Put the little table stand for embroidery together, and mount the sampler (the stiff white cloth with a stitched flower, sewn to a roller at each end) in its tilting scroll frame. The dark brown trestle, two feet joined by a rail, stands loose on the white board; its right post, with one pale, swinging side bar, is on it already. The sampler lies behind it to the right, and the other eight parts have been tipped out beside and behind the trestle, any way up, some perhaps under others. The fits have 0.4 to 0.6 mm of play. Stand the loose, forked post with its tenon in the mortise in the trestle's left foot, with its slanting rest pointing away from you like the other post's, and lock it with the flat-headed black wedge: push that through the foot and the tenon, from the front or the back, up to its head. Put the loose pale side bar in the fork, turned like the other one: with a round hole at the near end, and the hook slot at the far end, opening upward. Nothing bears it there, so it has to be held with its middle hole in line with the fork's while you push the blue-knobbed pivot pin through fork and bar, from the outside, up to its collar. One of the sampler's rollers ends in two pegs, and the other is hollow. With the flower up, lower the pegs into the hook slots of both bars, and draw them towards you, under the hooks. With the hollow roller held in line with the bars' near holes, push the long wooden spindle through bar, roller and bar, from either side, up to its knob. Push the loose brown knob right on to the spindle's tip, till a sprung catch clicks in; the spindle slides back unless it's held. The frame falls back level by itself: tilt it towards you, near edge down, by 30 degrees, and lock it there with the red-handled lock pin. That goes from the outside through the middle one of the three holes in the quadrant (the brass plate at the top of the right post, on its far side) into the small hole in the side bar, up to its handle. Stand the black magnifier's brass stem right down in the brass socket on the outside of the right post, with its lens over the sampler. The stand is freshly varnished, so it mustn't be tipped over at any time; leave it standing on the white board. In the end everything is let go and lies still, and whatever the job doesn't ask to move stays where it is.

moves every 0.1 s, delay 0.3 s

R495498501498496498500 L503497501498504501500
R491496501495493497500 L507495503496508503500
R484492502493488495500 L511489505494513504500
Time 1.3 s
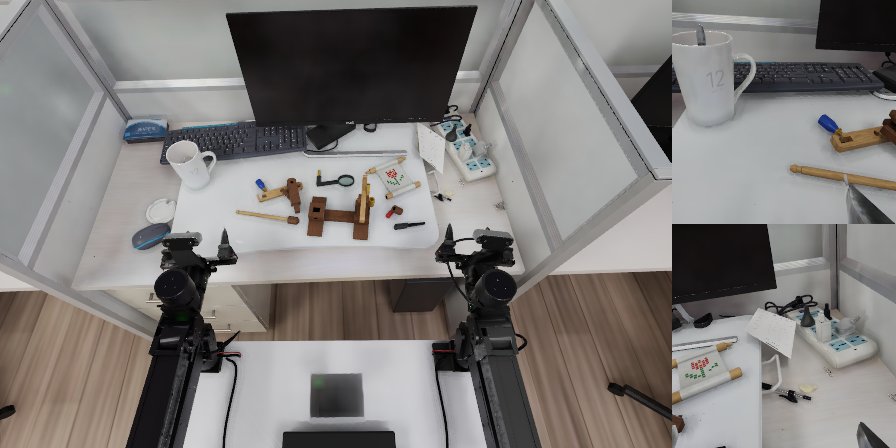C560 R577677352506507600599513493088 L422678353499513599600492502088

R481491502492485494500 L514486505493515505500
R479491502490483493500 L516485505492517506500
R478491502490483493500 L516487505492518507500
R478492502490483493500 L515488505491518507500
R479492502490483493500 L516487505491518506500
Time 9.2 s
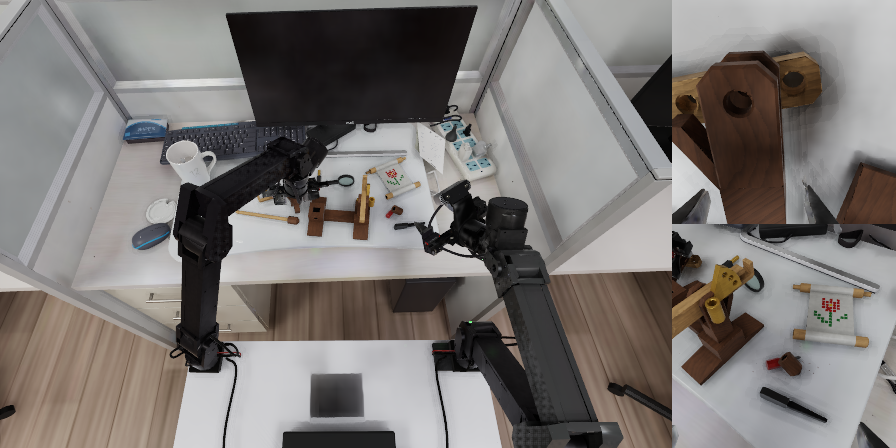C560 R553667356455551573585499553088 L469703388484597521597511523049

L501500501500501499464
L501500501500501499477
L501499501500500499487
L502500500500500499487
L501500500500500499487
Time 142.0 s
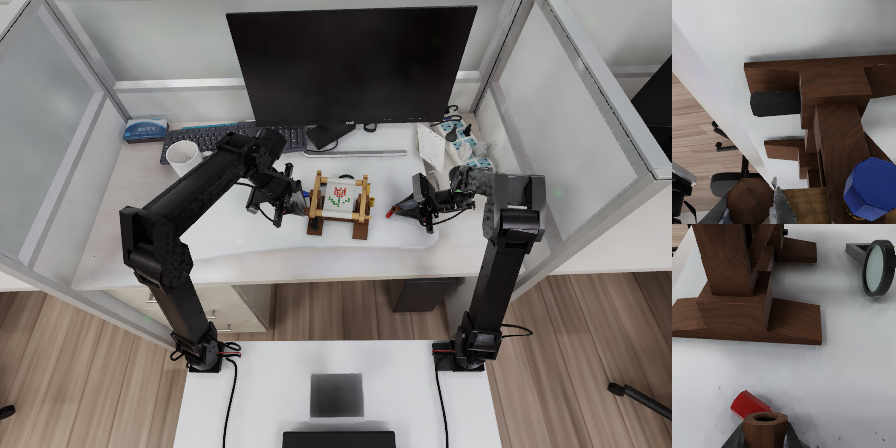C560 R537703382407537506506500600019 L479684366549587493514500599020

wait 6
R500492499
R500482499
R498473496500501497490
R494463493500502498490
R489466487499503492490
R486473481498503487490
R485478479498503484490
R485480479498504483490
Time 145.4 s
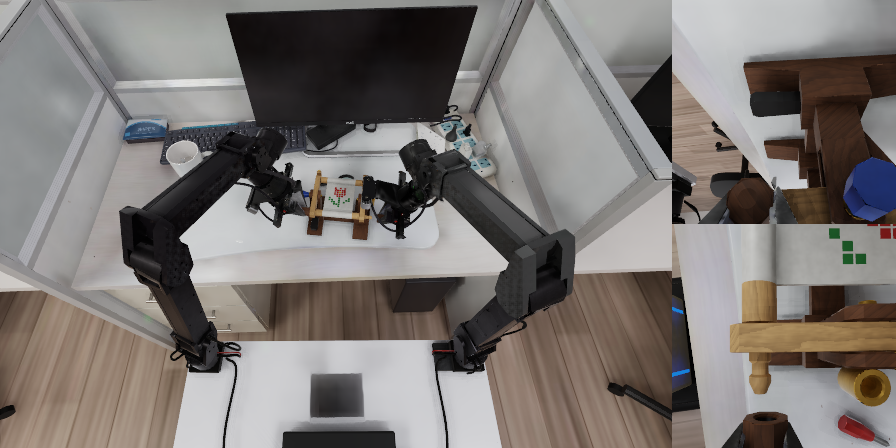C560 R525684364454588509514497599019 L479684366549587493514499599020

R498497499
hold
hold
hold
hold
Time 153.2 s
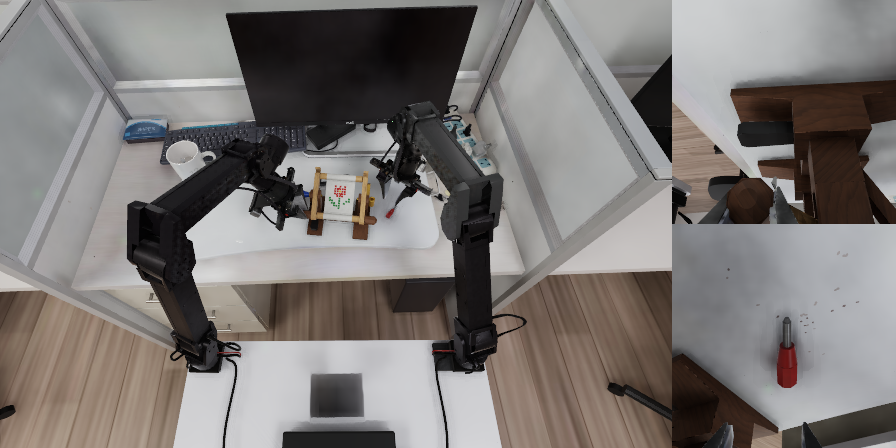C560 R535694378482595475581500441035 L479690367549587494514499599020

R507501496498500497500
R507501496498500497500
R506501496498500498500
R504501497
R502500498
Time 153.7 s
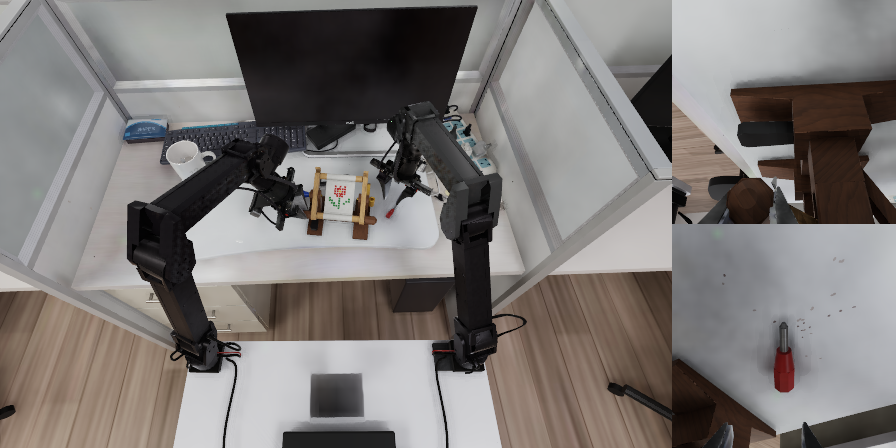C560 R536695378484595474581498442035 L479690367549587494514499599020

hold
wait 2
R498508498
R496515496
R496513499
R495510500
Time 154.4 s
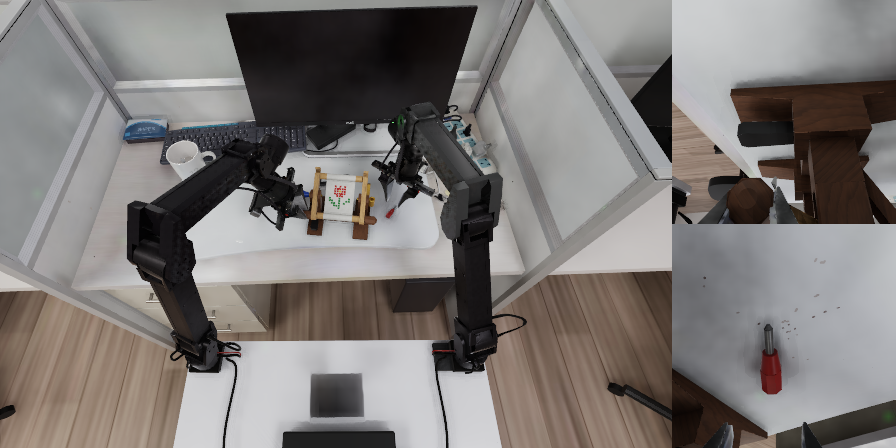C560 R538696377485595472581496442035 L479690367549587494514499599020

R496508500502499501500
R496509500
R496507501
R496506501
R497506500
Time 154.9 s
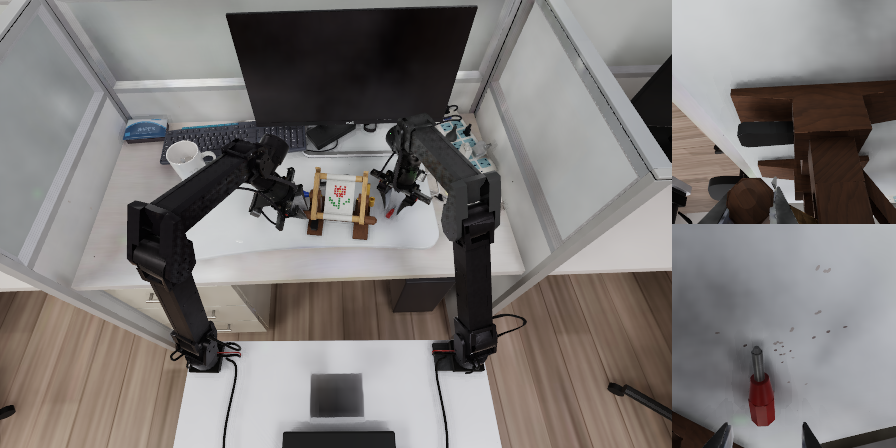C560 R537702375486595471582495443035 L479690367549587494514499599020

R497506500
R497505500
R497502501
R497500502
R497499502
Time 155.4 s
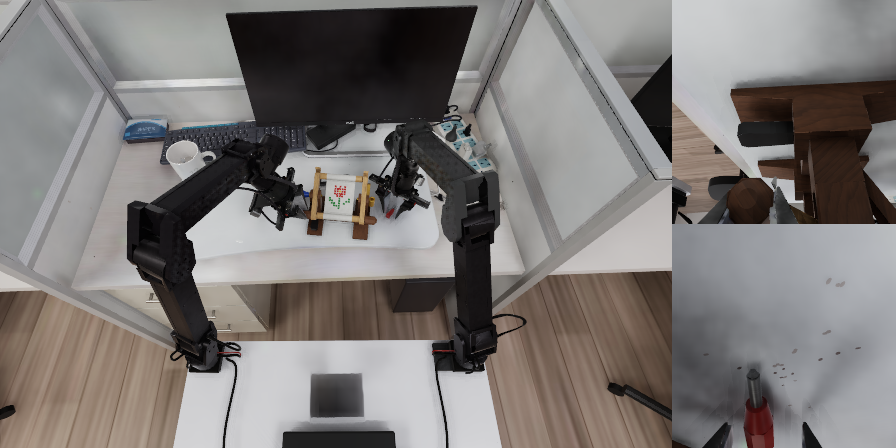C560 R536705374486595471582495443035 L479690367549587494514499599020

R498499502
R498499502502500500465
R498499502502500500465
R498499501501500500478
R500500500500500500488
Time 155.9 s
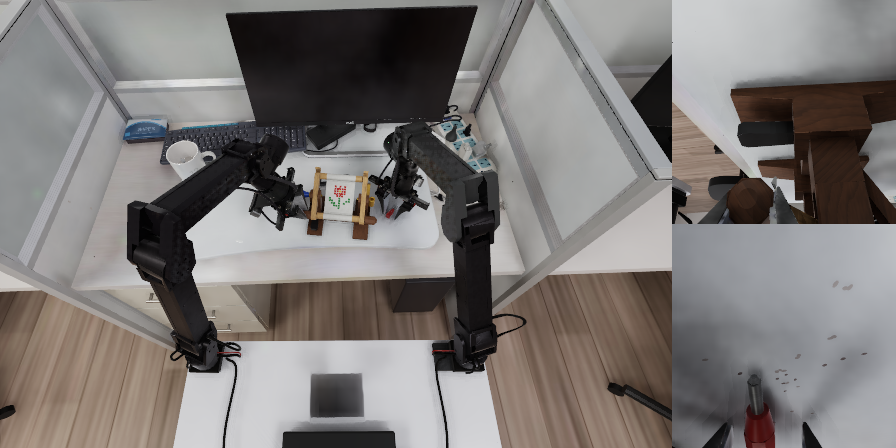C560 R536706374486595472582496443028 L479690367549587494514499599020

R500500500500500500488
R500500500500500500488
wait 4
R502489503
R504478506
R513474505502498498490
R522478501503497495490
R528481500508494491490
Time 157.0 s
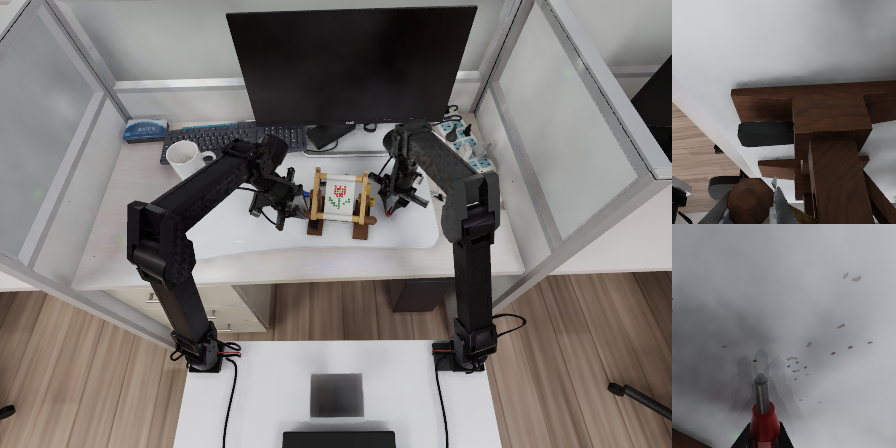C560 R535703375485595474582497443012 L479690367549587494514499599020

R529481500513491490490
R524484501515489489490
R518486503515489489490
R510486504516489489490
R506485504516490488490
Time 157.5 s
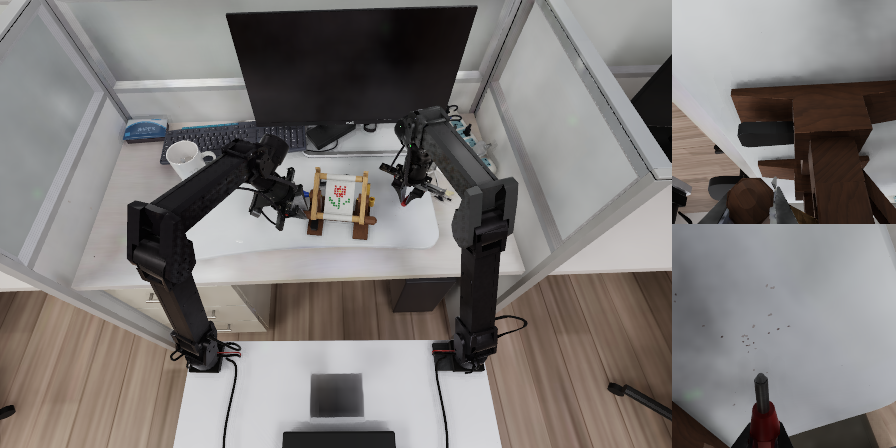C560 R546693376497599485586495449012 L479690367549587494514499599020

R498484504516490488490
R494485505516490488490
R486485505516490489490
R482484505516490489490
R481486505513492490490
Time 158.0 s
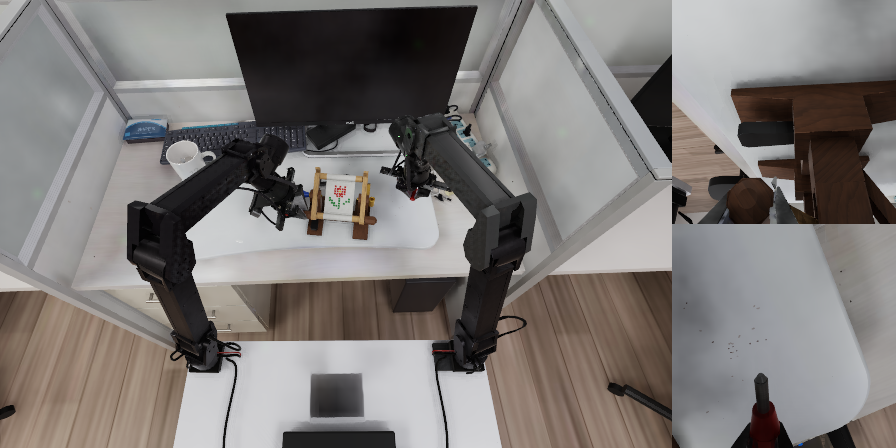C560 R549685376515598509592489462012 L479690367549587494514499599020

R484489505510495492490
R488492505508497494490
R490494505507498496490
R493497505505499497490
R497498505498479490490
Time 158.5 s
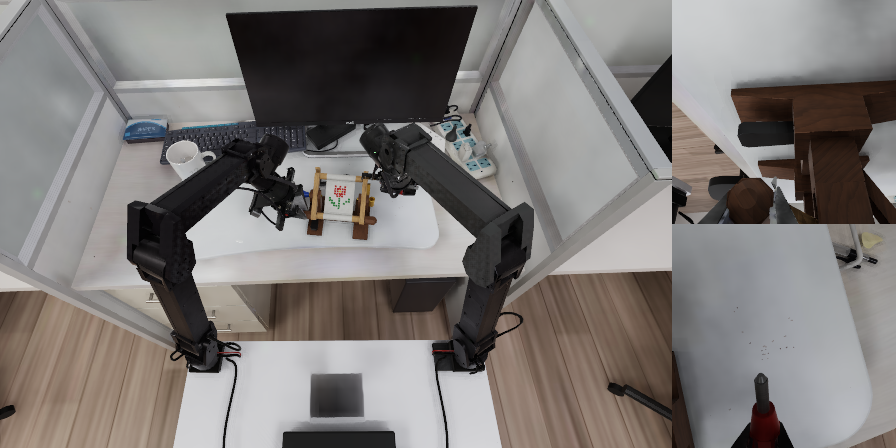C560 R541679377526592529595482473012 L479690367549587494514499599020

R500500504491458481490
R500500504487444476490
R500500504485440474490
R500501504485439474490
R500501503485439474490
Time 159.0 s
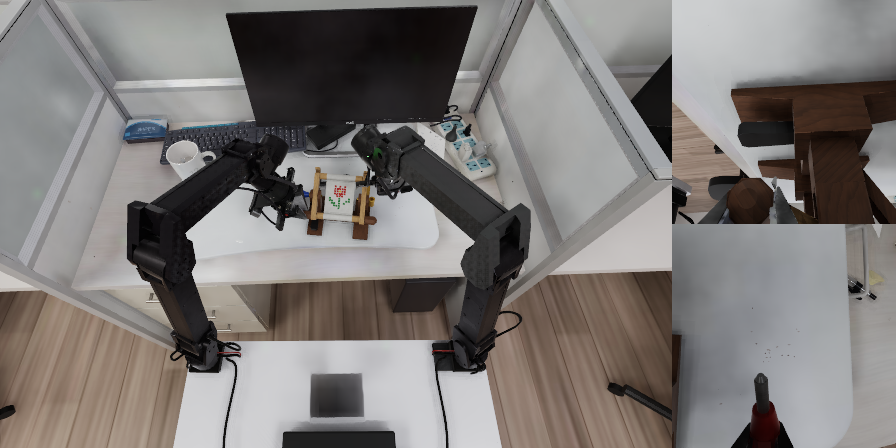C560 R539677378528590534595469505012 L479690367549587494514499599020

R500501503485439474490
R499501502485439474490
R496501503491461483490
R493500503496482492490
R492500504499495497490
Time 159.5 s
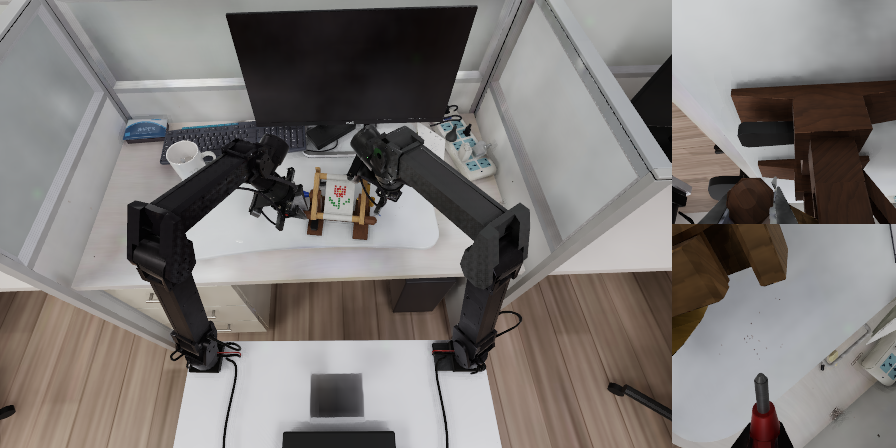C560 R537677381527589536535456583012 L479690367549587494514499599020

R493501502
R493502502
R495501502
R498502502
hold
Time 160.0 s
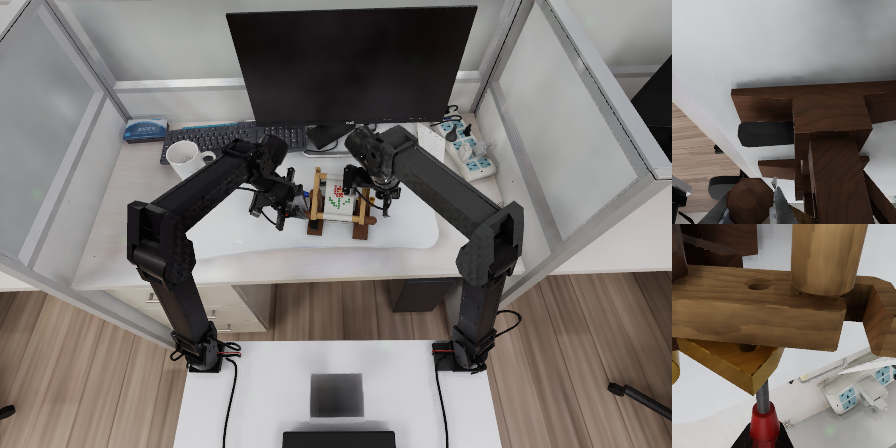C560 R534677382526589537508460591012 L479690367549587493514499599020

hold
hold
hold
hold
hold
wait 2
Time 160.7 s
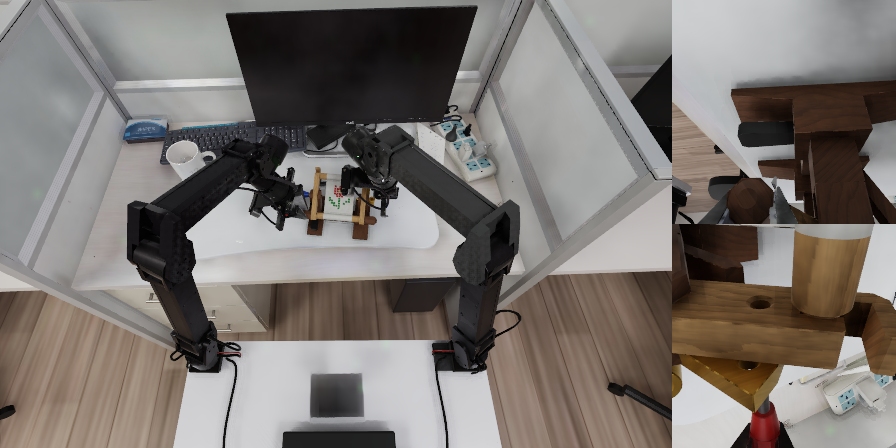C560 R533677382527589537508460591012 L479690367549587493514499599020

R498499501500500501490
R497500502499500503490
R495500501499500503490
R493501499498499503490
R493501499
R494501498
R496502498
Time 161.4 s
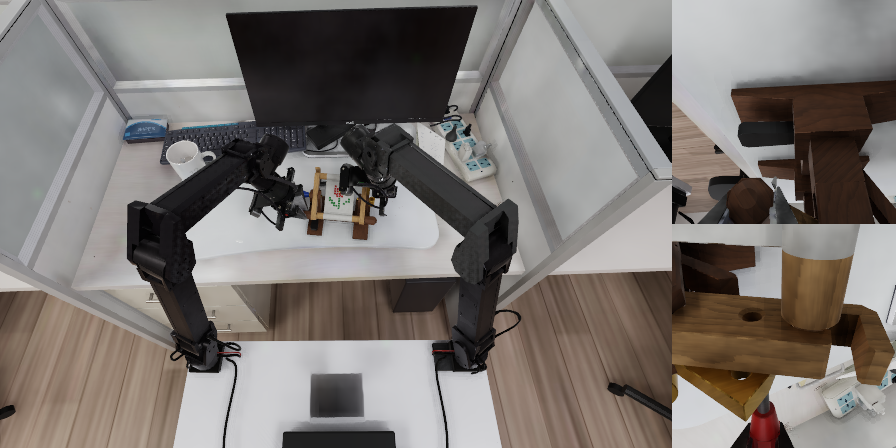C560 R532677383526589537508460591012 L479690367549587493514499599020

R497501498
R498501498
R498501498
R498501498
hold
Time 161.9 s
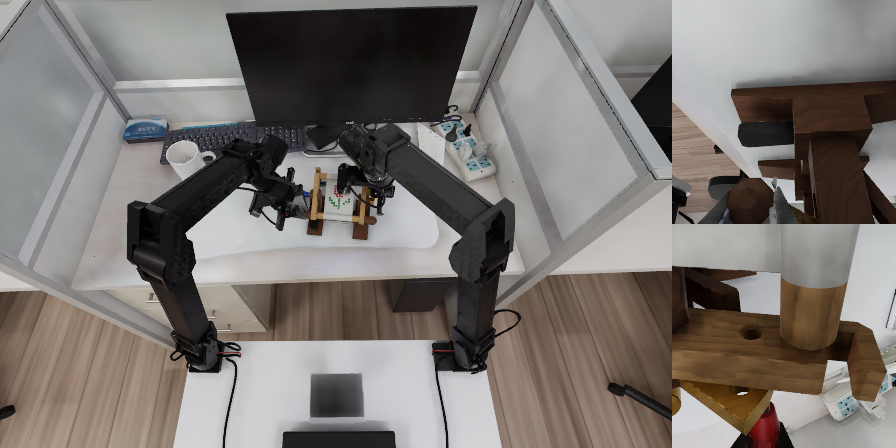C560 R531677383525590537508460591012 L479690367549587493514499599020

hold
hold
hold
R499500500
R496500500
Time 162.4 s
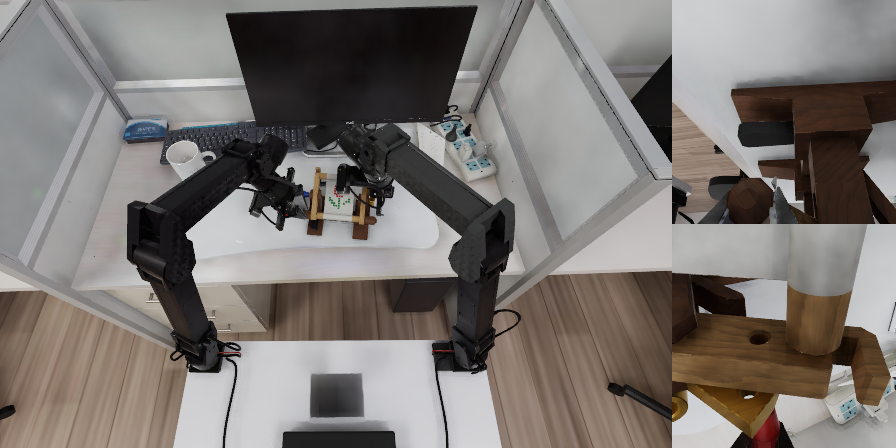C560 R530678383524590536509461592012 L479690367549587493514499599020

R495500500
R495500500
R496500500
R496500500
R495500500
R495500500
R494500500
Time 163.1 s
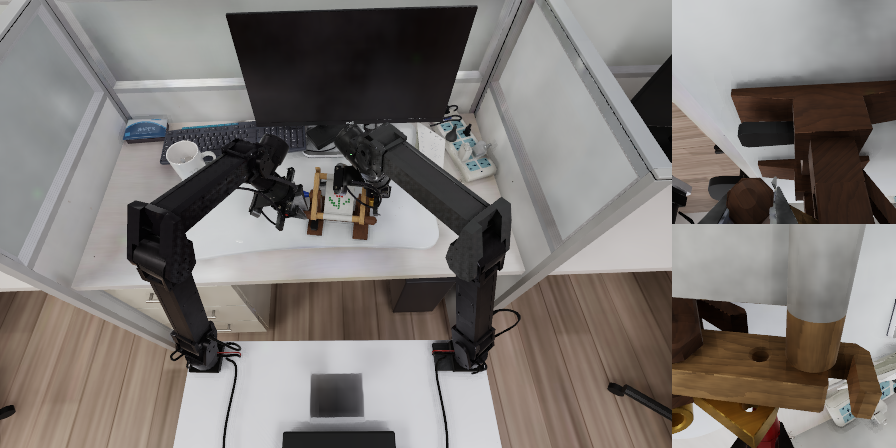C560 R528677383523590536509461592012 L479690367549587493514499599020

R495500500
R496501500
hold
hold
hold
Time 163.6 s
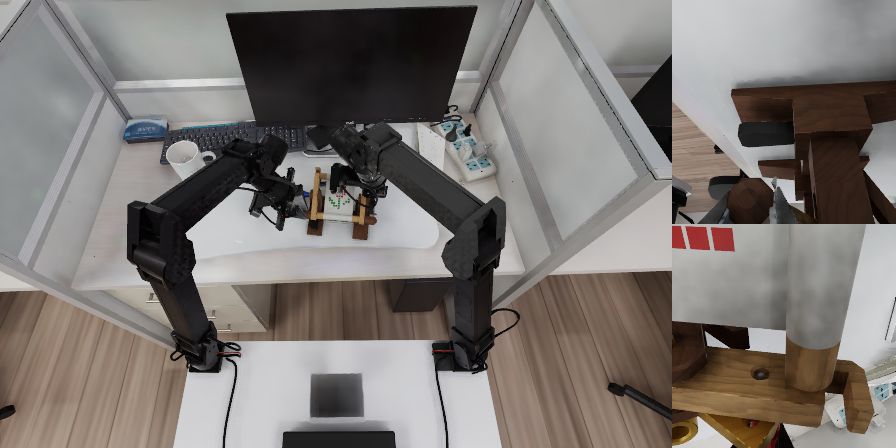C560 R526678383524590536509461592012 L479690367549587493514500599020

R499500500500500500517 L500500500500500500514
R499500500500500500517 L500500500500500500509
R499500500500500500514 L500500500500500500506
L498501501
L498501501
